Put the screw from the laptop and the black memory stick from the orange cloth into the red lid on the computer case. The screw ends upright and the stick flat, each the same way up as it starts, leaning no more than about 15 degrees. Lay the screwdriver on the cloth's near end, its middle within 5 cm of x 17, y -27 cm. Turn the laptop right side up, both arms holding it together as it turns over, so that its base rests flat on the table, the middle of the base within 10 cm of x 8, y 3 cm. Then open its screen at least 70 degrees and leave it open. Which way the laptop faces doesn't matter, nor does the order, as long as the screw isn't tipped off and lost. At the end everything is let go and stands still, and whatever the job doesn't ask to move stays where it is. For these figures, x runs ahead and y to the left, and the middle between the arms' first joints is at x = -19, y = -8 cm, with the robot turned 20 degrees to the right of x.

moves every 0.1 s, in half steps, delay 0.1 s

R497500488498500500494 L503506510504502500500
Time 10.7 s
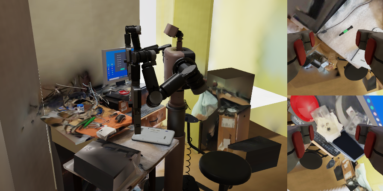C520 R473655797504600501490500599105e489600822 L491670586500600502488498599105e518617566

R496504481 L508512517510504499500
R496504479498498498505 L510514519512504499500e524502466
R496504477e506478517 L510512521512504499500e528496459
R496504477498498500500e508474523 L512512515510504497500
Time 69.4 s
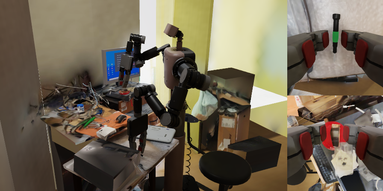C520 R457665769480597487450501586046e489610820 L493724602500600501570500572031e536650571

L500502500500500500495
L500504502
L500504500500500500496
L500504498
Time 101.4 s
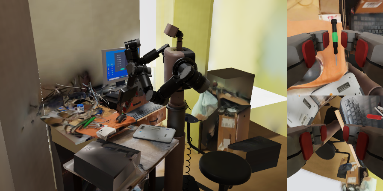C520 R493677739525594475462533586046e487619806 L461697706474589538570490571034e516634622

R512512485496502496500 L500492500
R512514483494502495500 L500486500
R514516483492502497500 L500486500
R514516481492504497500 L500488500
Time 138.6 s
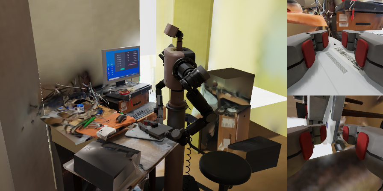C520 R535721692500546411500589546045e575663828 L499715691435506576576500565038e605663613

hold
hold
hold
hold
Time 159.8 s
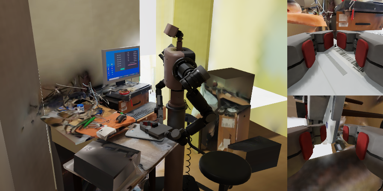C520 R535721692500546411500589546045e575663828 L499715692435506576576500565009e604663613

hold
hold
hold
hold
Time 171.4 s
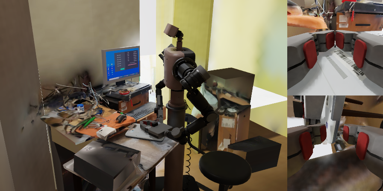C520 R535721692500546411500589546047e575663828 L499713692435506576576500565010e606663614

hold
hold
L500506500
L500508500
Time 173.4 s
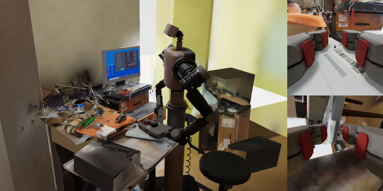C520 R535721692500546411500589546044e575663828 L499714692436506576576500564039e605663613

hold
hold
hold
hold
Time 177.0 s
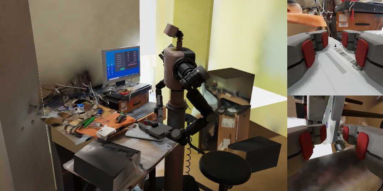C520 R535721692500546411500589546046e575663828 L500714691435506576576499565039e605663613

L502500496e505500488
L504500496
hold
L502502498
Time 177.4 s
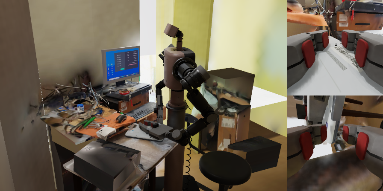C520 R535721692500546411500589546044e575663828 L500715690435506576576499565038e606663611

L504500498
L504498498
L502500496
L500502498
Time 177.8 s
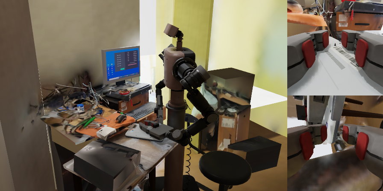C520 R535721692500546411500589546045e575663828 L501715690435506576576499565038e606663611

L500504500
hold
hold
hold
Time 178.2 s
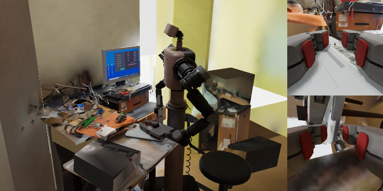C520 R535721692500546411500589546045e575663828 L501715690435506576576499565037e606663611

hold
hold
hold
hold
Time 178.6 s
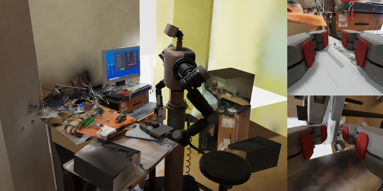C520 R535721692500546411500589546044e575663828 L501715690435506576576499565038e606663611

hold
hold
hold
hold
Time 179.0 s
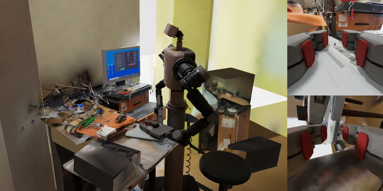C520 R535721692500546411500589546044e575663828 L501715690435506576576499565039e606663611

hold
hold
hold
hold
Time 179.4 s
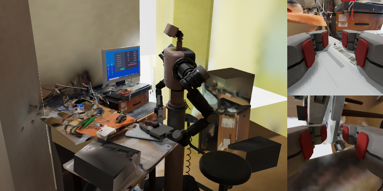C520 R535721692500546411500589546044e575663828 L501715690435506576576499565039e606663611

hold
hold
hold
hold
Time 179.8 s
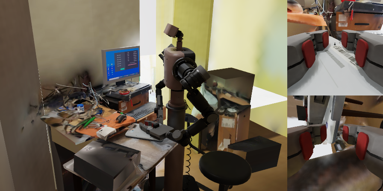C520 R535721692500546411500589546044e575663828 L501715690435506576576499565038e606663611

hold
hold
hold
hold
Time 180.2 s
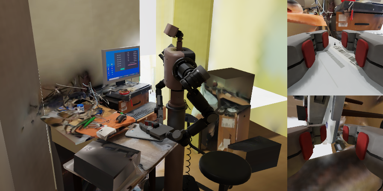C520 R535721692500546411500589546046e575663828 L501715690435506576576499565038e606663611

hold
hold
hold
hold
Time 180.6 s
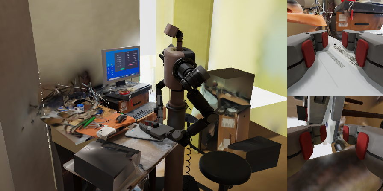C520 R535721692500546411500589546046e575663828 L501715690435506576576499565039e606663611

hold
hold
hold
hold
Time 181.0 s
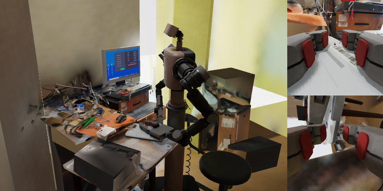C520 R535721692500546411500589546046e575663828 L501715690435506576576499565039e606663611

hold
hold
hold
hold
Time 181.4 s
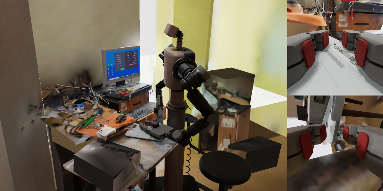C520 R535721692500546411500589546046e575663828 L501715690435506576576499565038e606663611

hold
hold
hold
hold
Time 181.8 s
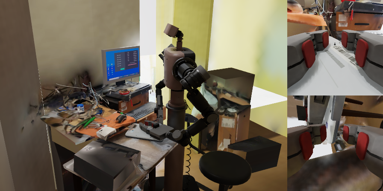C520 R535721692500546411500589546046e575663828 L501715690435506576576499565038e606663611

hold
hold
hold
hold
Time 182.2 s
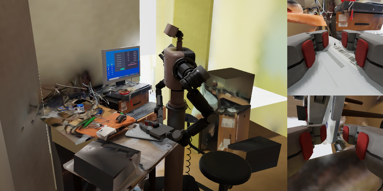C520 R535721692500546411500589546046e575663828 L501715690435506576576499565038e606663611

hold
hold
hold
hold
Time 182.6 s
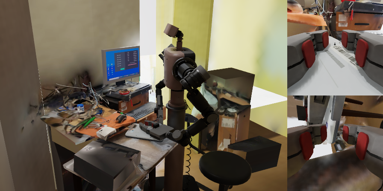C520 R535721692500546411500589546046e575663828 L501715690435506576576499565038e606663611

hold
hold
hold
hold
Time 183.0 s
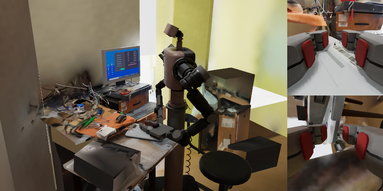C520 R535721692500546411500589546045e575663828 L501715690435506576576499565038e606663611

hold
hold
hold
hold
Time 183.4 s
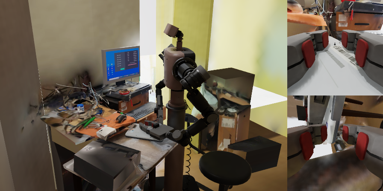C520 R535721692500546411500589546043e575663828 L501715690435506576576499565038e606663611

hold
hold
hold
hold
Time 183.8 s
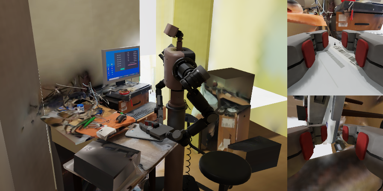C520 R535721692500546411500589546043e575663828 L501715690435506576576499565038e606663611

hold
hold
hold
hold
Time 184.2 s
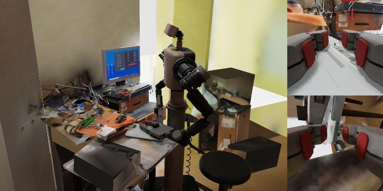C520 R535721692500546411500589546044e575663828 L501715690435506576576499565038e606663611

hold
hold
hold
hold
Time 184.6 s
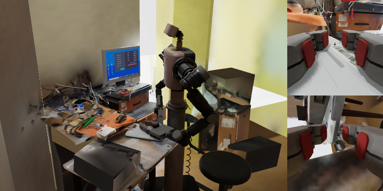C520 R535721692500546411500589546044e575663828 L501715690435506576576499565038e606663611

hold
hold
hold
hold
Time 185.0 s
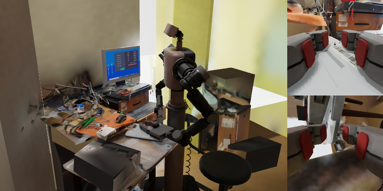C520 R535721692500546411500589546045e575663828 L501715690435506576576499565038e606663611

hold
hold
hold
hold
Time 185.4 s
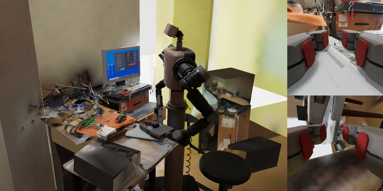C520 R535721692500546411500589546045e575663828 L501715690435506576576499565038e606663611

hold
hold
hold
hold
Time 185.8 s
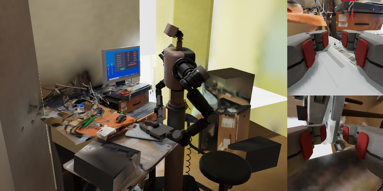C520 R535721692500546411500589546046e575663828 L501715690435506576576499565038e606663611

hold
hold
hold
hold
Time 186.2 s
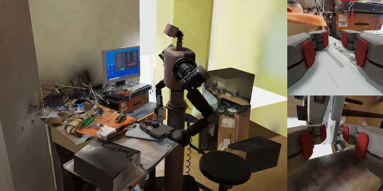C520 R535721692500546411500589546046e575663828 L501715690435506576576499565038e606663611

hold
hold
hold
hold
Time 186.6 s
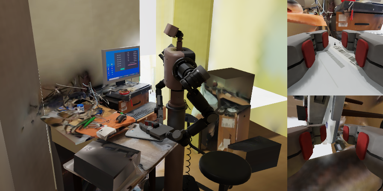C520 R535721692500546411500589546046e575663828 L501715690435506576576499565038e606663611

hold
hold
hold
L500502500
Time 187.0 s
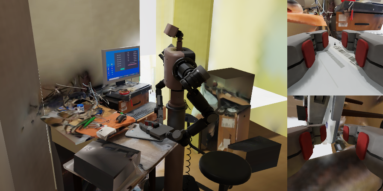C520 R535721692500546411500589546046e575663828 L501715690435506576576499565038e606663611

hold
hold
hold
hold
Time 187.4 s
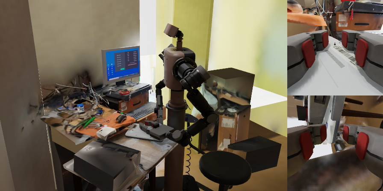C520 R535721692500546411500589546046e575663828 L501715690435506576576500565038e606663611

hold
hold
hold
hold
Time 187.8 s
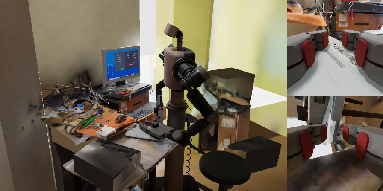C520 R535721692500546411500589546046e575663828 L501715690435506576576500565038e606663611

hold
hold
hold
hold
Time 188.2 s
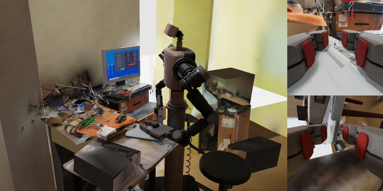C520 R535721692500546411500589546045e575663828 L501715690435506576576499565038e606663611

hold
hold
hold
hold
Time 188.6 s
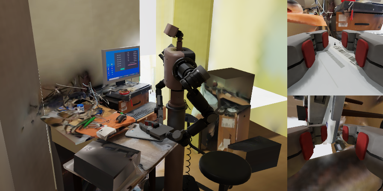C520 R535721692500546411500589546043e575663828 L501715690435506576576499565038e606663611

hold
hold
hold
hold
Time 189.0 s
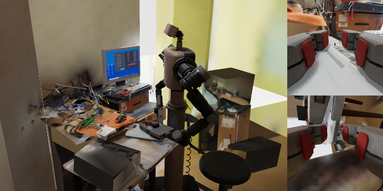C520 R535721692500546411500589546044e575663828 L501715690435506576576499565038e606663611

hold
hold
hold
hold
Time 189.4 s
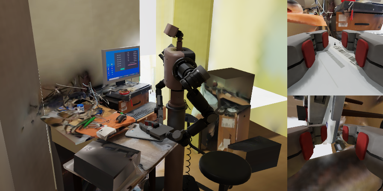C520 R535721692500546411500589546044e575663828 L501715690435506576576499565038e606663611

hold
hold
hold
hold
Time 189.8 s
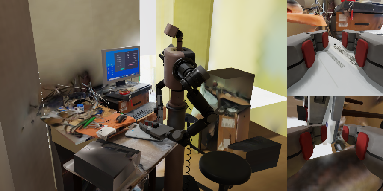C520 R535721692500546411500589546044e575663828 L501715690435506576576499565038e606663611

hold
hold
hold
hold
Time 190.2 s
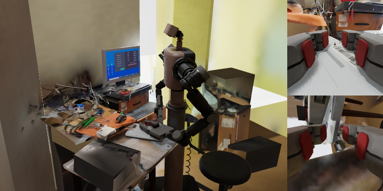C520 R535721692500546411500589546044e575663828 L501715690435506576576499565038e606663611

hold
hold
hold
hold
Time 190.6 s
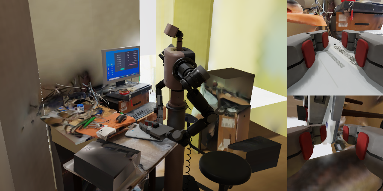C520 R535721692500546411500589546046e575663828 L501715690435506576576499565038e606663611

hold
hold
hold
hold
